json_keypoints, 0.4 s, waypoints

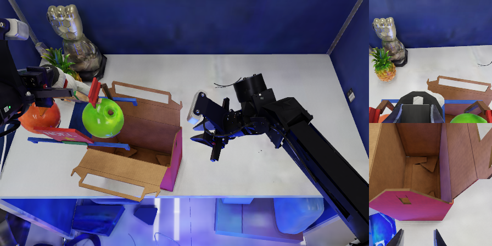R 338 -59 244, 22 72 -66, 95 -31 -2, 25. L 328 211 497, 87 -16 -47, -16 -99 3, 24. Camera 4 -4 846, 52 -4 -85, -7 -100 0
{"right": {"points": [311.5, -145.8, 323.7, 316.2, -52.5, 245.0, 358.9, -66.4, 243.9]}, "left": {"points": [224.4, 229.6, 553.9, 324.8, 188.9, 497.8, 331.9, 232.3, 496.3]}}

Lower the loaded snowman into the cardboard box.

{"right": {"points": [257.7, -127.4, 325.3, 281.8, -40.9, 242.5, 324.7, -55.3, 252.9]}, "left": {"points": [216.2, 183.2, 543.2, 312.9, 146.3, 481.7, 317.8, 165.7, 481.1]}}
